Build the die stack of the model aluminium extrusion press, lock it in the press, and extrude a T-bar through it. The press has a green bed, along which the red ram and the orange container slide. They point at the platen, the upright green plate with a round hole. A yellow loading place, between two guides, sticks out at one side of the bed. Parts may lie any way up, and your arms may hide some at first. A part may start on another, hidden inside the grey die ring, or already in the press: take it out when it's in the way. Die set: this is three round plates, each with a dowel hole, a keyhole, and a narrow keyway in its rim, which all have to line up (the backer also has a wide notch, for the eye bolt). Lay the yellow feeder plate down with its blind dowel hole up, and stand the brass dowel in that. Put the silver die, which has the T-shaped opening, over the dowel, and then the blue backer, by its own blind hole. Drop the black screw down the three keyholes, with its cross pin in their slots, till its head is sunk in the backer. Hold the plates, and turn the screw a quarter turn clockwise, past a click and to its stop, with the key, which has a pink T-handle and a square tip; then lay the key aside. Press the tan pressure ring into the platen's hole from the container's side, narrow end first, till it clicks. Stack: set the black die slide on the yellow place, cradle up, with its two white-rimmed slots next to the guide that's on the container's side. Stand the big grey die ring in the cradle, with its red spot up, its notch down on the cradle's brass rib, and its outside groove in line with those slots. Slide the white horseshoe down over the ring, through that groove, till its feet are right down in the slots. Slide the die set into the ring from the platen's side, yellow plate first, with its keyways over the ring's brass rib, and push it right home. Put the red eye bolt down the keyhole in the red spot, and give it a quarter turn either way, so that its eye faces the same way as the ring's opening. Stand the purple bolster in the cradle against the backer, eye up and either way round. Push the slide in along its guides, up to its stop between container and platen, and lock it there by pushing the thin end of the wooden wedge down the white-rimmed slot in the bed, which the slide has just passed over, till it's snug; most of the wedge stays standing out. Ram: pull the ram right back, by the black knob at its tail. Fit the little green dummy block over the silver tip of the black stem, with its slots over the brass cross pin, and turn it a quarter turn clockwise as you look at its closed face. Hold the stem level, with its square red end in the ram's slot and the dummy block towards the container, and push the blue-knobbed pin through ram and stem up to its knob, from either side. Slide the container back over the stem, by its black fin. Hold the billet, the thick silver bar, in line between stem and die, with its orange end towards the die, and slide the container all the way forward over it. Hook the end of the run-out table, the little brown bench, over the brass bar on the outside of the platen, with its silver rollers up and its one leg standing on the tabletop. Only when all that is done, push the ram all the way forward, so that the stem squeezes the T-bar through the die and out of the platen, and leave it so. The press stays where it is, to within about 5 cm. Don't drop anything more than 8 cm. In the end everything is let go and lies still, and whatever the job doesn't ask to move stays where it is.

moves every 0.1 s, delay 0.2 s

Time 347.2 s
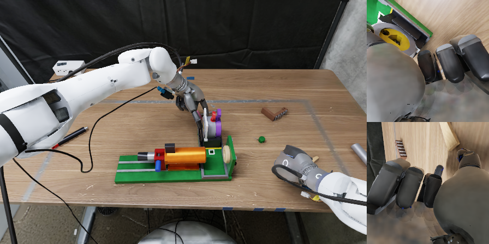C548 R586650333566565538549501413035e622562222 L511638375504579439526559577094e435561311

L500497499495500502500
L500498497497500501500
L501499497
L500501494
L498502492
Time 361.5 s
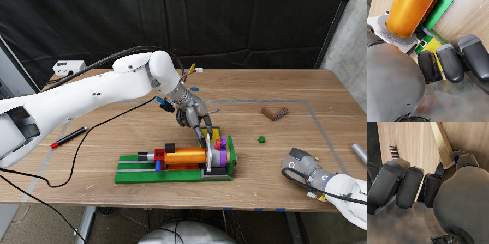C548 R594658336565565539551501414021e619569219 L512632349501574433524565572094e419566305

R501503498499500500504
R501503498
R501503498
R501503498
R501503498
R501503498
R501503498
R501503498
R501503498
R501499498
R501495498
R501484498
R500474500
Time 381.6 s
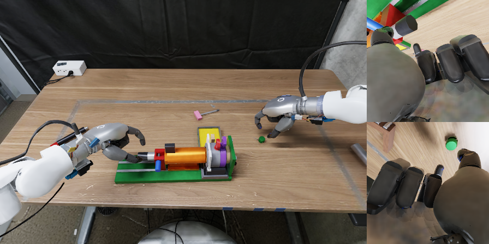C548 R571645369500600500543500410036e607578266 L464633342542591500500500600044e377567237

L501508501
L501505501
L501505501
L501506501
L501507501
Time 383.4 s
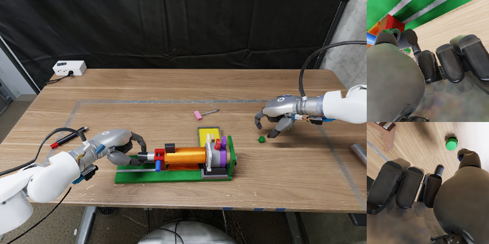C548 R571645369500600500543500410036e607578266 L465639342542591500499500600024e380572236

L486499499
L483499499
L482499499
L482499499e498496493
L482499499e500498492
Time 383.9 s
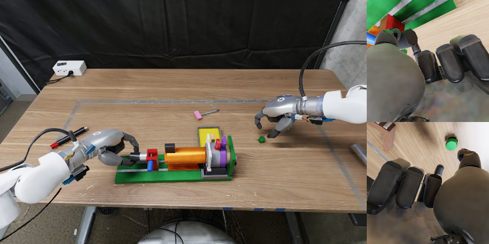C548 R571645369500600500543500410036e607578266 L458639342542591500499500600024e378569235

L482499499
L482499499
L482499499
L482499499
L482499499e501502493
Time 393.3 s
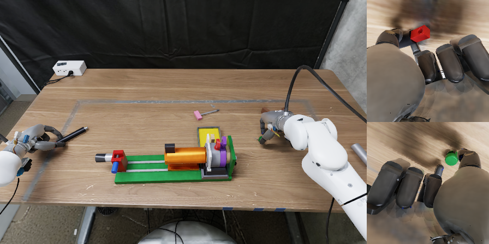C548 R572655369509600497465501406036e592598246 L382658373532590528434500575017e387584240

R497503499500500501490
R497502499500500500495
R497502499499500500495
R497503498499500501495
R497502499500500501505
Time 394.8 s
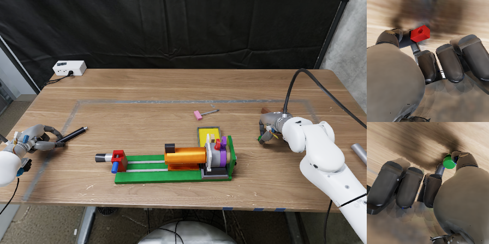C548 R571656369509600498465501406019e591599245 L382658373532590528434500575017e387583240

R503473503 L501472503
R505478505 L501477505
R505488506 L501488505
R504495504 L501494503
R504495503 L501494504
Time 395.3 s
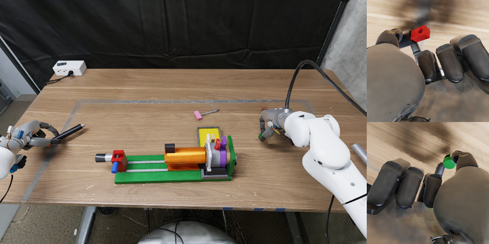C548 R570651368508600497465500406019e592598245 L382652372532591527433501575017e385581238

R504495503 L501493504
R503495503 L502493505
R502496503 L501494504
R502497502 L501496503
R502499501 L500498502
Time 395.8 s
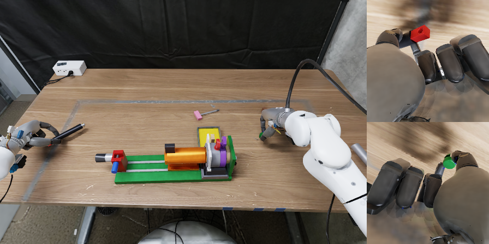C548 R571650369508600497465500406019e593598246 L382651372532591528434501575017e385581238

L500498501
hold
hold
hold
hold
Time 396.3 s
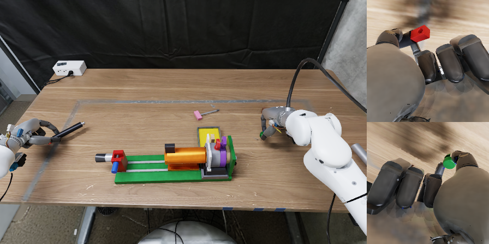C548 R571650369508600498465501406019e593598245 L382650373532590528434500575017e385581238

R484488500502494506500 L516493499498504496500
R468477500504489512500 L532484499497508492500
R463468500506487514500 L541476500498510490500
R461467499506486515500 L542475499497511489500
R458465500507485516500 L546475498496512488500
R456463501507484517500 L548472500497512488500
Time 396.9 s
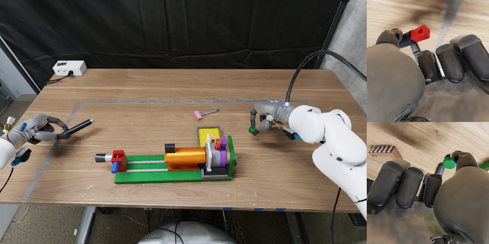C548 R557640369491600503480501402019e594597244 L395644372546587520443511581017e383579238

R454463501507484518500 L550469501498512488500
R454463502507484518500 L551469501497512488500
R452463502507484519500 L552470501497513487500
R452463503507484519500 L552470501497513487500
R451463503507484518500 L552471501497512487500
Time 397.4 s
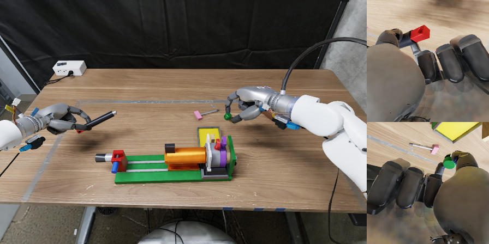C548 R533622369458590508507512401019e594596248 L420631370567574501466529590017e383577242

R451463503507484518500 L553471501497512487500
R454466503506485517500 L552471501497512487500
R458469503505487515500 L550471502497512487500
R461471503505488514500 L544475503497510488500
R462472503505488513500 L540477503498509489500
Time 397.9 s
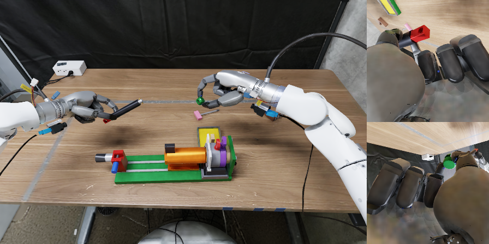C548 R511605369431573502528529408019e588596261 L446618368580557480494540591017e386580252

R476483503503493508500 L537479502498508490500
R489492503501498503500 L536480501498508491500
R497497501 L521488501499505495500
R497499499 L508495502
R497499499
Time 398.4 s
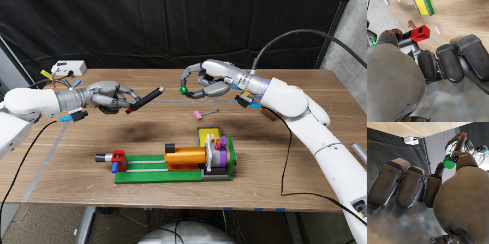C548 R500597370422563497534538414019e582594271 L464608368584542465515544589017e392583261

R497499499
R497499499
hold
hold
hold
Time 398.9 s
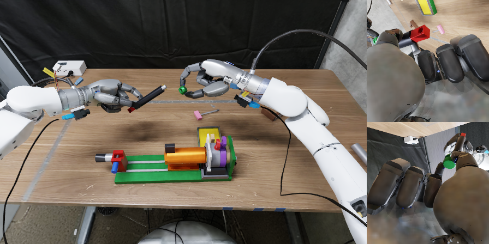C548 R500596370422562497534538414019e582594271 L465607368584541465516544589017e392584263

hold
R493495502497502501500
R487489504494505502500
R484486503493506503500
R484486503493506503500
R487493501496503502500
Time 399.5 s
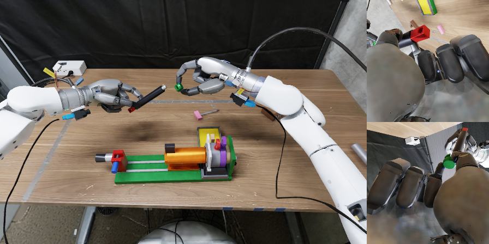C548 R496594371421561497529533410019e580596270 L465607368584541465516544589017e392584263

R491498499499501501500
R493502500
R496501500
hold
hold
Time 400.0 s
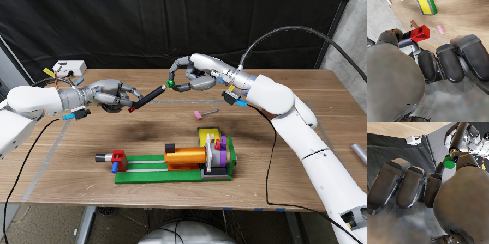C548 R491592372419559497525529408019e577598267 L465607368584541465516544589017e392584263

hold
R498501501500501501500
R497503501501502502500
R497503500
R499503499
hold
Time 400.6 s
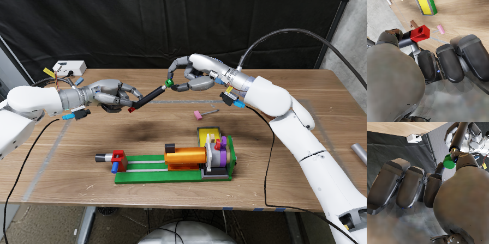C548 R490592372418557499523531408019e576599267 L465607368584541465516544589017e392584263

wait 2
R499501499
R498502499
R498502499
R497502499
R497502499
R497502499
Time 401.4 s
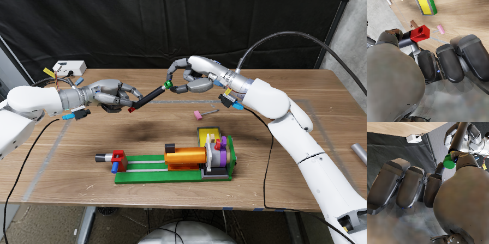C548 R490593372418557499522531407019e576599266 L465607368584541465516544589017e392584263

R497502499
R496503499
R496503499
R496503499
R495503499
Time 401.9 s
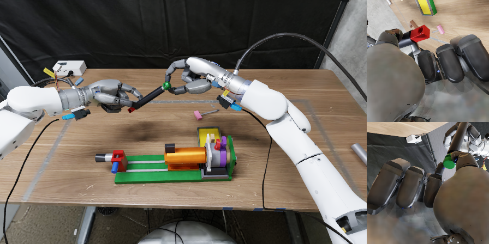C548 R488594372418557499522531407019e575599266 L465608368584541465515544589017e392584263

R494504498
R500500500
R500500500500500500500 L502499499
L502499499
L501499499
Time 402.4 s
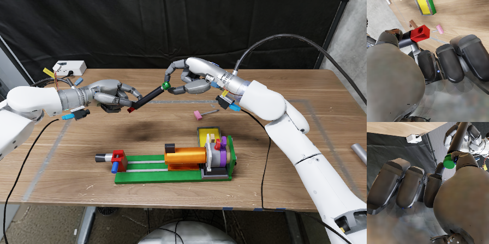C548 R488594372418557500522531407019e575599266 L465608369584541465515544589017e392584263

L501499499
L501499499
hold
R500500499499501499500
R500500499498501499500
R499501499497502500500
R499502499496502500500
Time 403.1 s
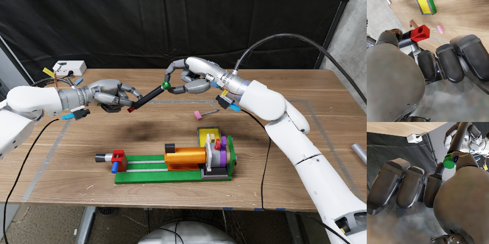C548 R488593372418557500521530407019e575600266 L465608369584541465515544589017e392584263

R499502499496502499500
R498502499499500500500
R498502499502498500500
R498503499504497500500
R499500501505497501500
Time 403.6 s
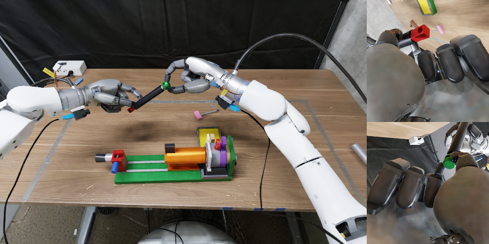C548 R488594372418557500519527406018e575600264 L465607368584541465516544589017e392584263

R499501501
R499502501500500499500
R498502500498501499500
R497503499
R498503499
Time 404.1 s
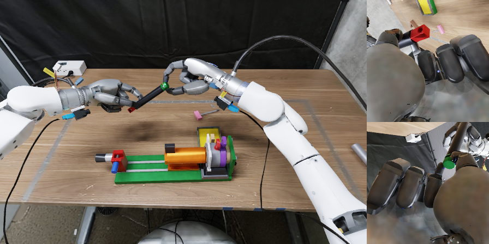C548 R487594372418557500521531407018e574600266 L465607368584541465516544589017e392584263

R498502499
R498502499
R498502499
R498502499
R498502499
R498502499
R498502499
R499502498493504499500 L501500500508495501500
R499501498488508498500 L501500500516489502500
R499500495486509498500 L501500496518487502500
R498500494486509498500 L501501495518487503500
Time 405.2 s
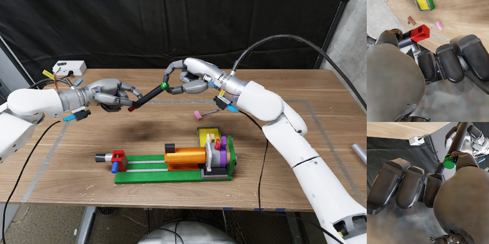C548 R487594373418558500517524405018e574601264 L465608369585545473510537592017e392585259

R498500495486509498500 L501501496519487503500
R498499495486508499500 L501500496518488502500
R498499495486508499500 L501500497518488501500
R498498496486509498500 L501500498519487502500
R497498496486509498500 L501500498518487502500
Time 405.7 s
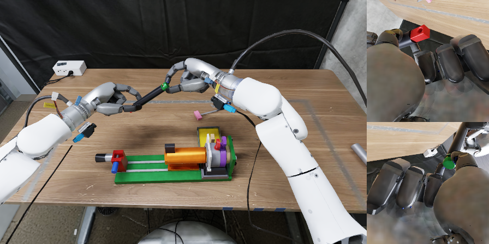C548 R487595372420560499501499400018e569604258 L465608369584553510487503599017e394590243

R497497497487508499500 L500499499518487501500
R496496497487508499500 L500498499519487501500
R496497497486508498500 L500499500519486501500
R496497498492504499500 L500499500511492500500
R496496499 L499498501503497499500
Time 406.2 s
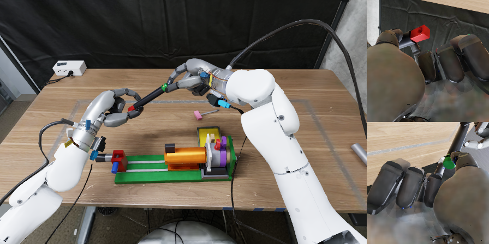C548 R487595371422563497483475405018e563604261 L465608369575548546466468589017e401597234

R497499498 L499499501
R497499498
R497499498
R497499498
R497500498
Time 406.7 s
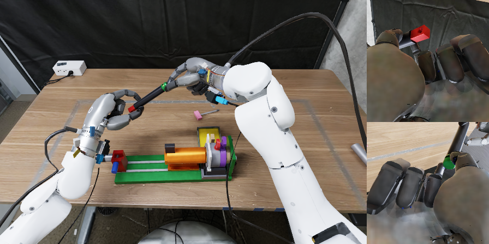C548 R487594371422563497480471406016e562603264 L466608369573545552462464585017e405599233

R498500498
R498500498
R498500498501499501500
R498500498503497501500
R499501498502498501530
R500502499500499500530
R502502500500500500516
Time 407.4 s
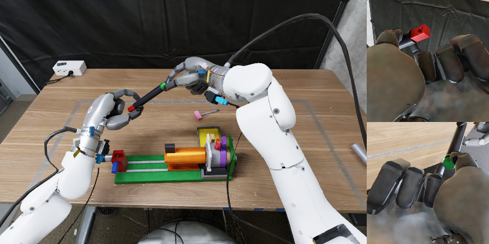C548 R486594371422562496483473405022e562603263 L465608369572544553461463584017e405599233

R504500504
R505500504
R504500503
R503500502
R507497502
